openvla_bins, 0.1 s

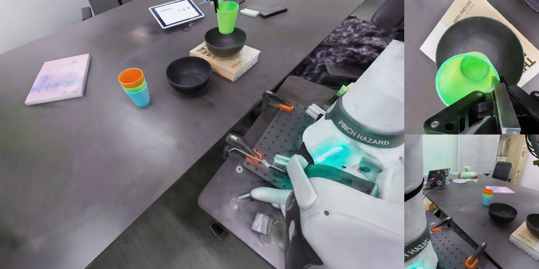R 52 -453 605, 22 55 81, -98 10 19, 3. Camera 472, -5 -54 -84

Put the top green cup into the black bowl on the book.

128 128 128 128 128 128 1
